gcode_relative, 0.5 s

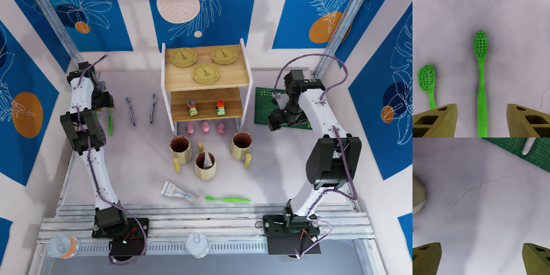R 340 -301 164, 11 2 -99, 26 -97 1, 67. L 513 451 66, 18 4 -98, 22 -97 0, 39. Camera -164 -7 960, 50 0 -87, -2 -100 -1

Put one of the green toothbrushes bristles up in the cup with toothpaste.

T1 G91 G1 X5.6 Y-7.2 Z-1.1 A-0.5 B-0.6 C2.0 S67.1
T2 G91 G1 X-0.3 Y0.0 Z-0.4
